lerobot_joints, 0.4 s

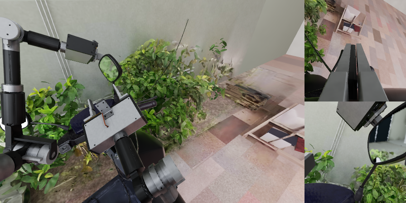R joints 123 -115 -133 -103 -29 48 0, 524 156 1266, 86 47 19, 37 -84 39, 82. L joints -148 -91 99 -97 -59 96 -11, 707 158 1313, 35 -84 -41, -71 -53 46, 0. Torso joints 553. Base. Camera 140 1 1518, 81 0 -58, 0 -100 0
{"right_j1.pos": 123.3, "right_j2.pos": -115.2, "right_j3.pos": -133.4, "right_j4.pos": -102.8, "right_j5.pos": -28.9, "right_j6.pos": 48.0, "right_j7.pos": 0.1, "right_grip.pos": 100, "left_j1.pos": -148.1, "left_j2.pos": -90.7, "left_j3.pos": 98.6, "left_j4.pos": -97.0, "left_j5.pos": -58.5, "left_j6.pos": 95.7, "left_j7.pos": -11.5, "left_grip.pos": 0, "t1.pos": 552.7, "forward.pos": 0.0, "left.pos": 0.0, "turn_left.pos": 0.0}

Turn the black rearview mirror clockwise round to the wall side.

{"right_j1.pos": 123.3, "right_j2.pos": -115.2, "right_j3.pos": -133.4, "right_j4.pos": -102.8, "right_j5.pos": -28.9, "right_j6.pos": 48.0, "right_j7.pos": 0.1, "right_grip.pos": 100, "left_j1.pos": -146.8, "left_j2.pos": -89.5, "left_j3.pos": 97.0, "left_j4.pos": -100.0, "left_j5.pos": -61.5, "left_j6.pos": 97.9, "left_j7.pos": -10.6, "left_grip.pos": 0, "t1.pos": 552.7, "forward.pos": 0.0, "left.pos": 0.0, "turn_left.pos": 0.0}
